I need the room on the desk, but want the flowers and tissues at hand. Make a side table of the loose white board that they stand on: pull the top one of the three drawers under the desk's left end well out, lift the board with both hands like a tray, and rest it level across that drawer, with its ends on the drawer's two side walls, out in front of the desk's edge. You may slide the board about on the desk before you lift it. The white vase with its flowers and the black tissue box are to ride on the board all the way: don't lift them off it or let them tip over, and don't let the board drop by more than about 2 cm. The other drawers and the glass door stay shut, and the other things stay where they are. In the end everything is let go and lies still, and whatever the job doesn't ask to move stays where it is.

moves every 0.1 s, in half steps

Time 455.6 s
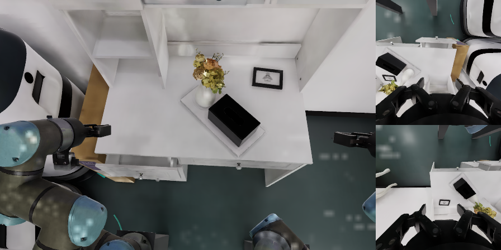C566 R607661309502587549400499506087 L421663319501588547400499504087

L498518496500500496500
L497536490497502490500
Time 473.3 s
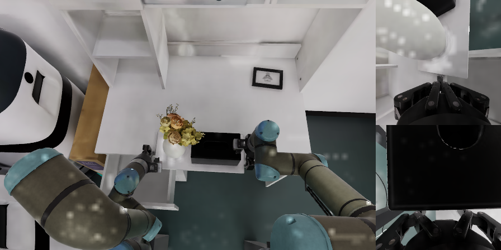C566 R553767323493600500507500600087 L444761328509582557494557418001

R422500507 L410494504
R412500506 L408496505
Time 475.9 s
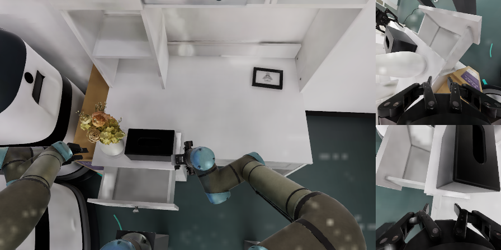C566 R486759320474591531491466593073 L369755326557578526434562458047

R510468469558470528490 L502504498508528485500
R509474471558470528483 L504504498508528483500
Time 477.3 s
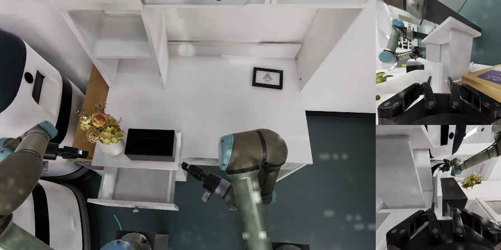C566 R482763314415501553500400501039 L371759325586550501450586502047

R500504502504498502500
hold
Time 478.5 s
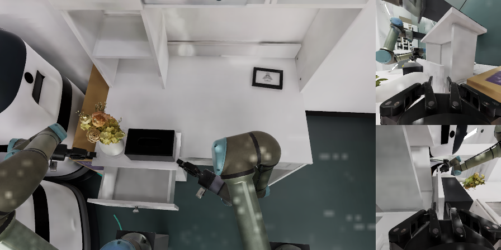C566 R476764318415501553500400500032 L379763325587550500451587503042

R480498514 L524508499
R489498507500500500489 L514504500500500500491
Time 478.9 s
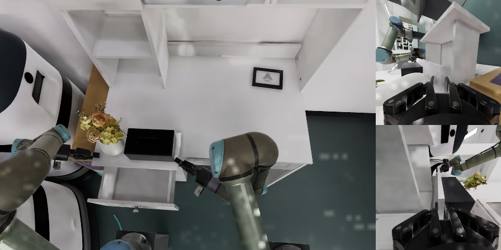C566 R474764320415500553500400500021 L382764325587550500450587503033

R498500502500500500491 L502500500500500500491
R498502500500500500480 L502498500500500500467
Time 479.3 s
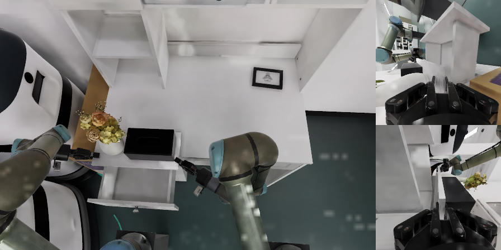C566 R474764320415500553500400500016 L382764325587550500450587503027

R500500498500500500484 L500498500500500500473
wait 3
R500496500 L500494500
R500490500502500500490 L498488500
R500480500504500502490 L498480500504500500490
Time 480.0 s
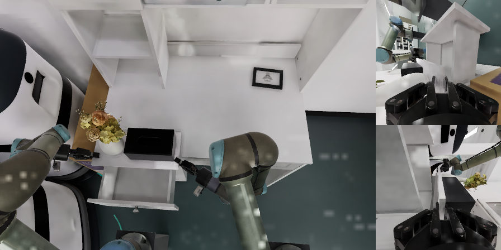C566 R474763320415500553500400500016 L382763325587550500450587503027

R500474500506500501490 L498474500
R500474498 L500476500506498501490
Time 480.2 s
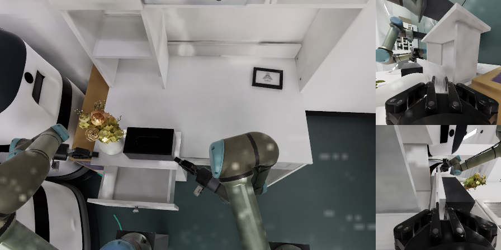C566 R474761320415499553500400498016 L382761325587549501451587505027

R500480498 L500480500
R500488500 L500490500
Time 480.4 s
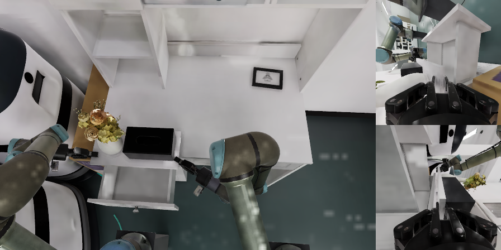C566 R474759320415499553500400498016 L382759325587550502450586505028

R500494500 L498494500
hold
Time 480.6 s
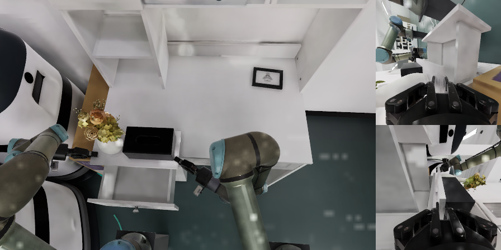C566 R474759320415499553500400498016 L382759325587550502450586505028

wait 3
R499498492 L497498492
R500498484 L496498484
R498498468 L495498470
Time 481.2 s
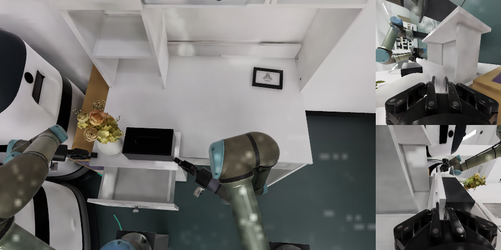C566 R474759318415499553500400498016 L382759323587550502450587505028

R497500460 L493498460
R496500446 L492498447
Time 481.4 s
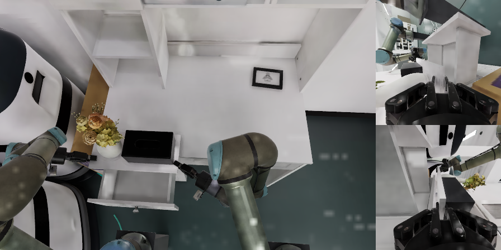C566 R473759315415498553500400498016 L381759321587550502450587505028

R495500438 L491498439
R494500432 L490500433
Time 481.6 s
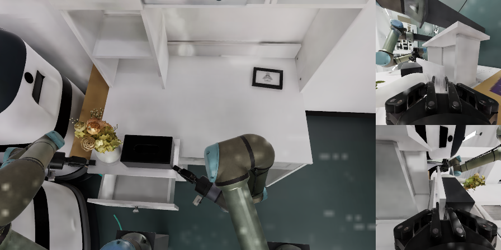C566 R473758308415498553500400498016 L381759314587550502450587505028

R494502434 L490500433
R494502434 L490500433
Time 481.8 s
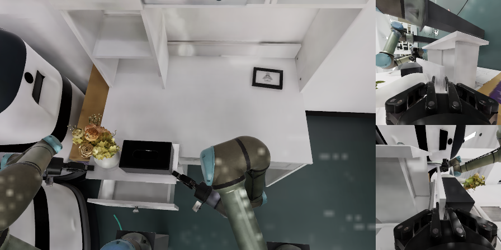C566 R472759302415498553500400497016 L380759308587550502450587505028

R494502434 L490498433
R494504434502500498490 L490502433
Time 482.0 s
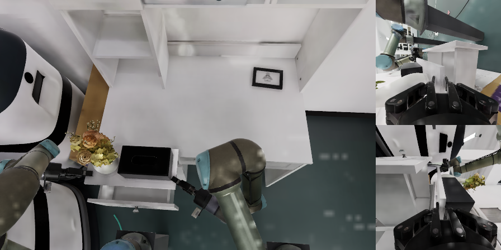C566 R471759296415498553500400497016 L379759301587550502450587505028

R495510438 L492506434
R496526452 L494524450
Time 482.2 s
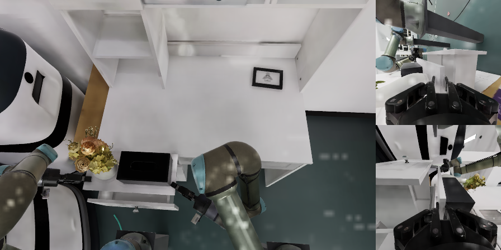C566 R471760291415499552500400497016 L379760296587550502450587505027

R498540468 L494538466
R500548486 L496548486
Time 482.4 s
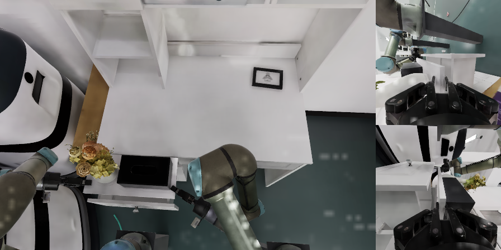C566 R470763288415499552499400497016 L379763293587550502450587505027

R501548494 L497550494
R502550500 L498550500
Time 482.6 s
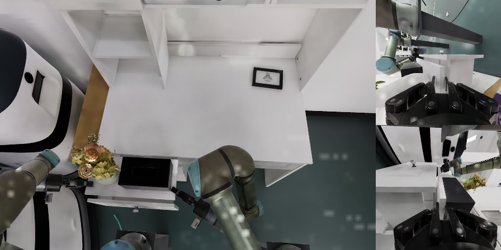C566 R470768288415499552499400497016 L378768293587550502450587505027

R502550500 L498550500
R502546502 L498546500
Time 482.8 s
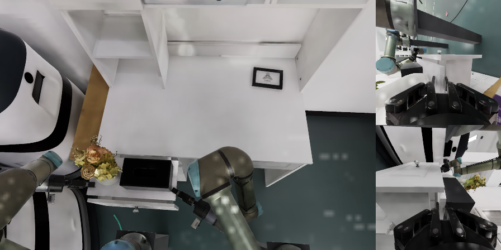C566 R470771287415499552499400497016 L378771293587550502450587505027

R502542502 L498544500
R500532502496500500490 L498534500498500500490
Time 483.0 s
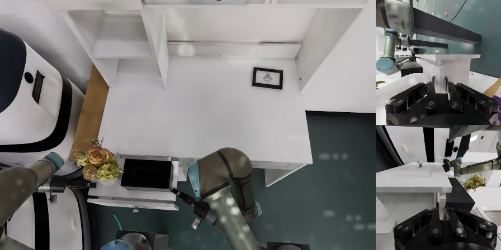C566 R470775287415499552499400497016 L378775293587550502450587505027

R502524502 L498524498496500500490
R500514502494500501490 L498514500
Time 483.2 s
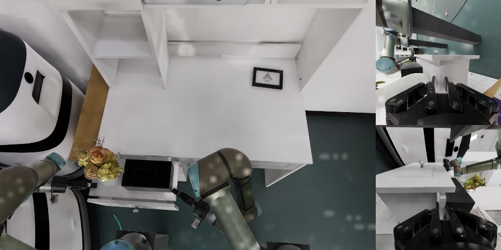C566 R470778288415500552500400499016 L378778293587550501450587504027

R502512500 L500510500496500500490
R500506500 L498506502
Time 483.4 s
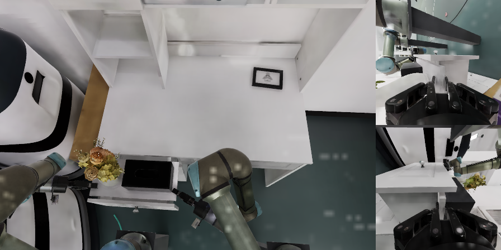C566 R470778288415500552500400499016 L378779293587550501450587503027

R502504500
hold
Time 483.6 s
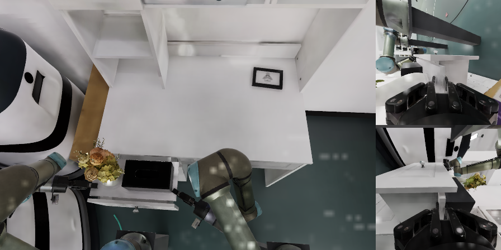C566 R470779288415500552500400500016 L378779293587550501450587503027

hold
hold
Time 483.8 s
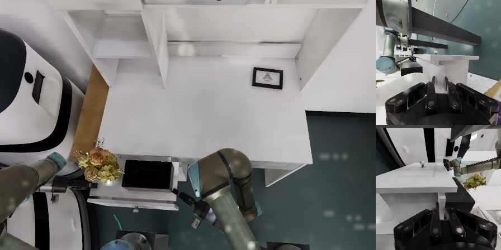C566 R470779288415500552500400500016 L378779293587550501450587503027

hold
R500502500500500500514 L498500500500500500514
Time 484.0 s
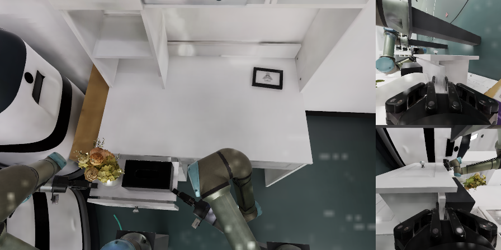C566 R470779288415500552500400500016 L378779293587550501450587503027

R500502500500500500509 L498500500500500500508
R502502500500500500524 L498500500500500500526
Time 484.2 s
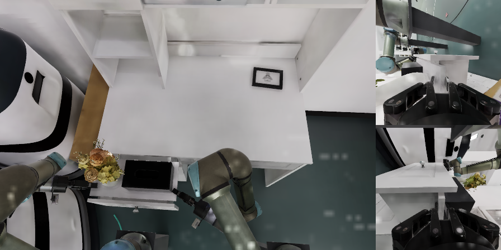C566 R470779288415500552500400499024 L378779293587550501450587503035

R502502500500500500518 L498500498500500500520
R511502495500500500516 L492498501500500502523
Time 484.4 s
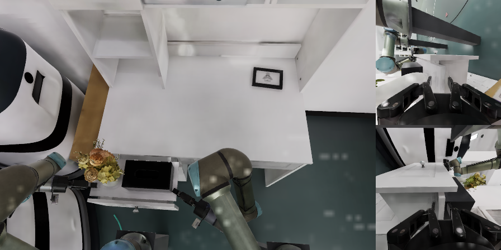C566 R471779288415500552500400499037 L378779293587550501450587503049

R521502488498500500506 L486494502500500504511
R540496479498500500509 L473482507501500512517
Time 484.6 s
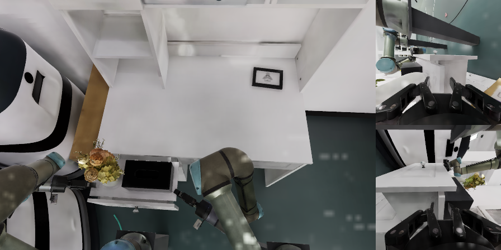C566 R472779287415500552500400499043 L377779293586551501449586503060

R549492472500500500506 L463470510502500516510
R551466486500500500507 L461452515503500522509
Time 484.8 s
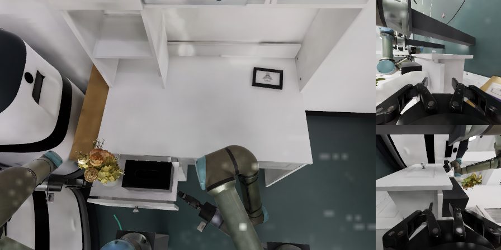C566 R476778284415500552500400500049 L374776294584555501445584503070

R542444501 L466442516501500524500
R530432517 L474442515501500524500
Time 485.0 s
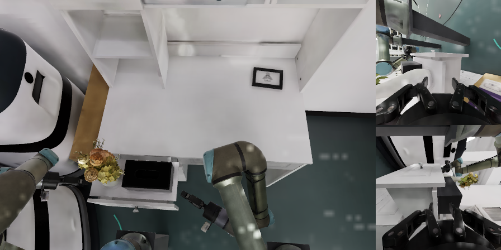C566 R481772284415500552500400500050 L370770295578562501438578504070

R522440516 L477450513500500520500
R516454512 L485464508502500514500
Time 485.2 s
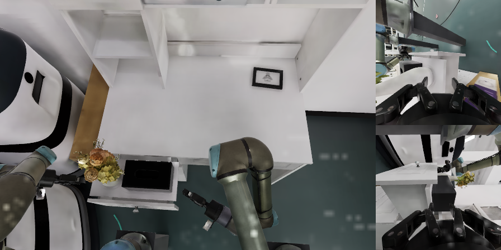C566 R483767286415500552500400500050 L368766297574567502433574504070

R513464511 L487472508501500512500
R507480505 L494486503501500506500
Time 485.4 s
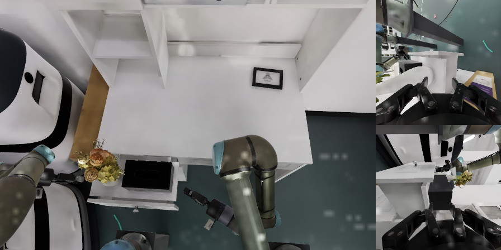C566 R484765286415500552500400500050 L367764297573569502431573504070

R502492504 L498494502
hold
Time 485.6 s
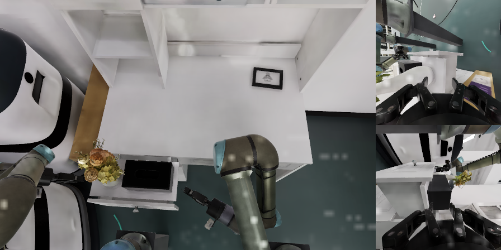C566 R484764287415500552500400500050 L367763297572570502430572504070

hold
hold
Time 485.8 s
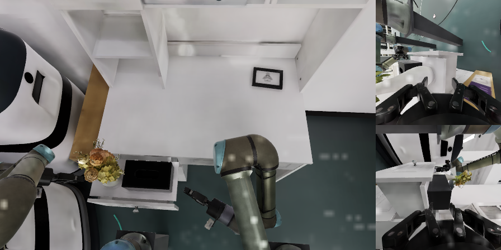C566 R484764287415500552500400500050 L367763297572570502430572504070

hold
hold
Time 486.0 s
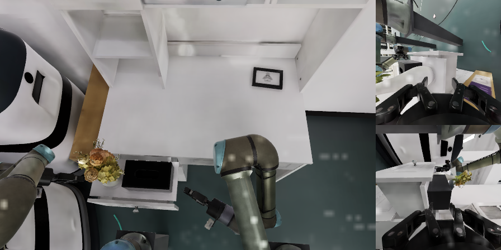C566 R484764287415500552500400500050 L367763297572570502430572504070

hold
hold
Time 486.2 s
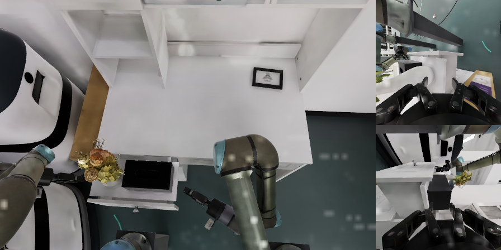C566 R484764287415500552500400500050 L367763297572570502430572504070

hold
hold
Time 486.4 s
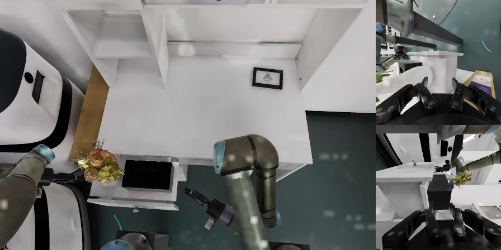C566 R484764287415500552500400500050 L367763297572570502430572504070

hold
hold
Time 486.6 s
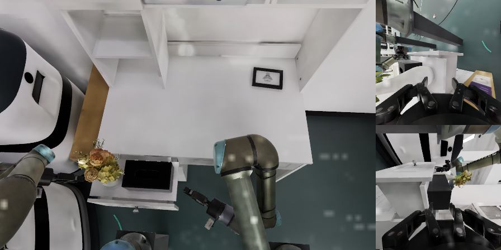C566 R484764287415500552500400500050 L367763297572570502430572504070

done
